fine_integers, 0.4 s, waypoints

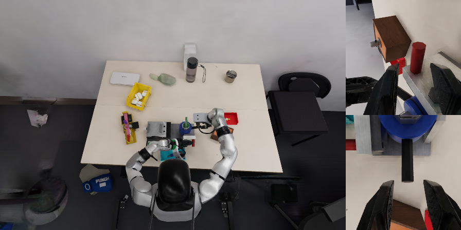R 356 -166 126, 2 34 -94, 100 -5 1, 33. L 259 -93 84, 12 -86 -49, 3 49 -87, 34. Camera 2 0 1058, 41 0 -91, -4 -100 -2
35558,-16571,12573,-20881,-19917,-3714,3279,25910,-9332,8427,-584,26077,-15217,3436

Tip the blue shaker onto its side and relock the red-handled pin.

35440,-15662,10678,-20946,-19902,-3772,3424,26245,-10605,7301,-628,26084,-15102,3396
